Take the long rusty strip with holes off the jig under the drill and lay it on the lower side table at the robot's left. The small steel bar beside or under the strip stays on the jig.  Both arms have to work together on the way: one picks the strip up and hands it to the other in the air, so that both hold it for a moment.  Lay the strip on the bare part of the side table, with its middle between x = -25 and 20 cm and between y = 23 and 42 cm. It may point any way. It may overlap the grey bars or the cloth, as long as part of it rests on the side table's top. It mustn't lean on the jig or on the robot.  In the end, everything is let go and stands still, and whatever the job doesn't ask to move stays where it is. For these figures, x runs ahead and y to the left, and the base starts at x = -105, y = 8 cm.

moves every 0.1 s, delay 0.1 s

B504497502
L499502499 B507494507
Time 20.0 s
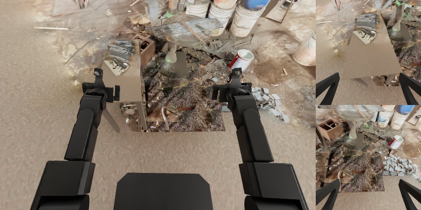C559 R579628352511552585599485497099e582608234 L442629352492552585599516500099e435608234

L499502499 B511490510
L500502499 B514488511
L499502499 B516486512
L499502499 B516486512
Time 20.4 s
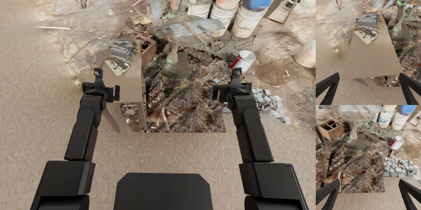C559 R579628353511552585599485497099e583608235 L442629353491552585599516500099e435608235

L499502499 B516486513
L499502499 B516486513
L499502499 B516486513
B516486513
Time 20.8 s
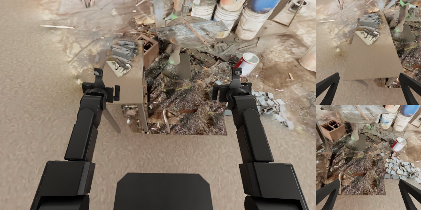C560 R578626347511552585599485497099e582606229 L441627347491552585599516500099e434606229

B516486513
B515486513
B515486513
B515486513
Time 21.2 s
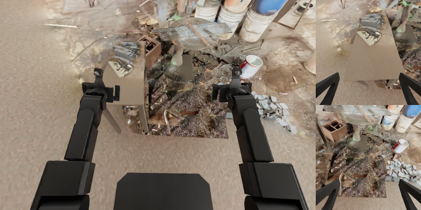C559 R579626352511552585599485496099e582606233 L442627353492552585599516500099e434605235

B515486512
B516485512
B516485513
B516485513
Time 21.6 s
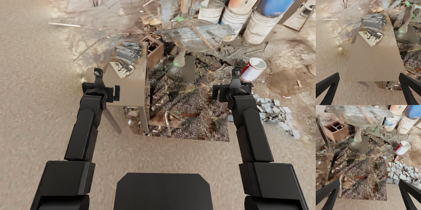C560 R576627351511552585599485496099e579607233 L439627352492552585599516500099e432606234

B516486513
B516486513
B516486512
B515486512
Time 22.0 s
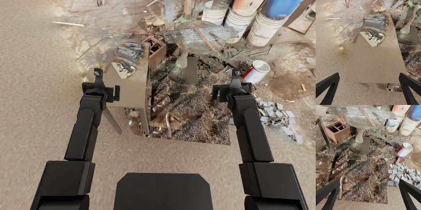C560 R572627350512552585599485496099e575607232 L435628352492552585599516499099e427607234

B515486512
B515486513
B515486513
B516486513
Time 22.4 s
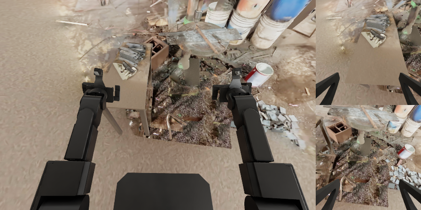C561 R575628346512552585599485496099e577608228 L438629348492552585599516499099e430608230

B516486513
B516485513
B516485512
B515485512
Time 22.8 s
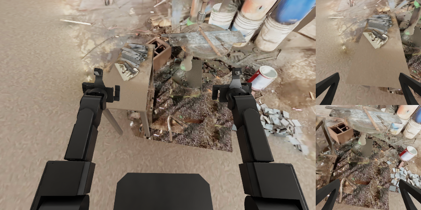C559 R575624352512552585599485496099e577604233 L438625353492552585599516499099e430603235

B515486513
B515486513
B515486513
B516486513
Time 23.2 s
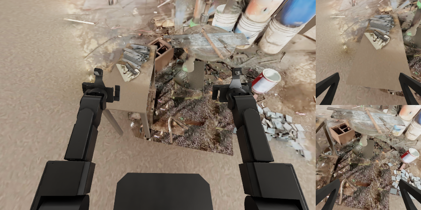C559 R574627350511552585599485496099e577607232 L437628351492552585599516500099e430606233

B516486513
B516485512
B516485512
B515485512
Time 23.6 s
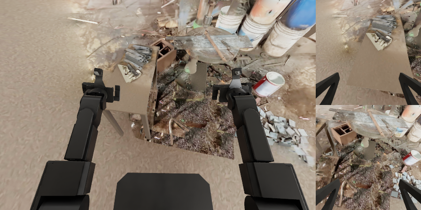C560 R578625352512552585599485495099e579605233 L441626354493552585599516499099e432605236

B515486513
B515486513
B515486513
B515486513
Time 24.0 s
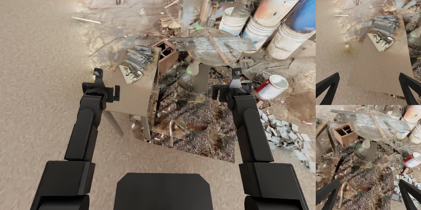C560 R572632347511552585599485496099e575611229 L435632348492552585599516500099e428611230

B515485513
B516485513
B516485513
B516486513
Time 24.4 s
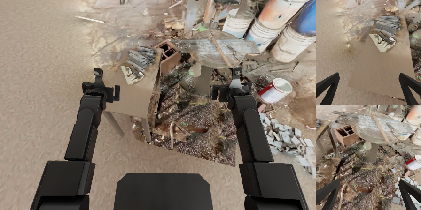C560 R577628349512552585599485495099e579608231 L440629351493552585599516499099e431607234

B516486513
B515486513
B515486512
B515485512
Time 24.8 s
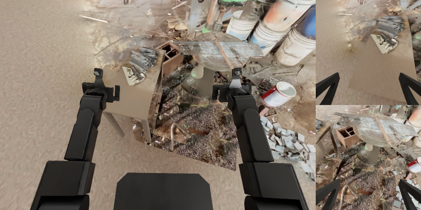C560 R577629347513552585599485495099e578609229 L440630350493552585599516498099e430609232

B515485512
B515485513
B515486513
B515486513
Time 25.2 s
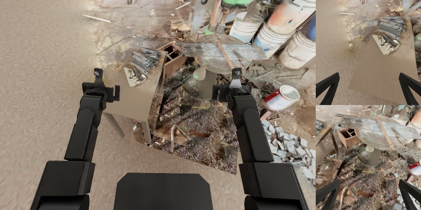C560 R578628350511552585599485496099e581608232 L441629351492552585599516500099e433608233

B515486513
B515486513
B515485512
B515485513
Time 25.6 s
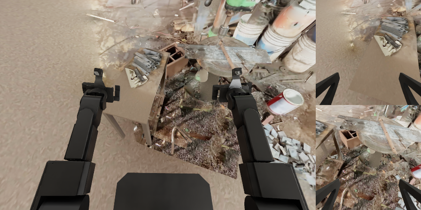C560 R575628350511552585599485497099e579608232 L438629350491552585599516500099e431607232

B515485513
B515485513
B516486513
B516486512
